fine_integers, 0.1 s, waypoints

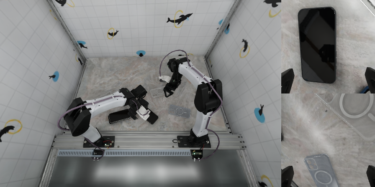R 312 -171 107, -18 16 -97, 79 -56 -24, 92. L 176 25 74, -6 -32 -94, -72 67 -18, 92. Camera -120 2 852, 49 3 -87, 0 -100 -4
31187,-17074,10714,-25866,-13368,1328,9197,17557,2521,7405,11387,-26944,4133,9191

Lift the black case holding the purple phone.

31188,-17003,10813,-25799,-13439,1224,9280,18593,851,7235,11239,-26934,4801,9300
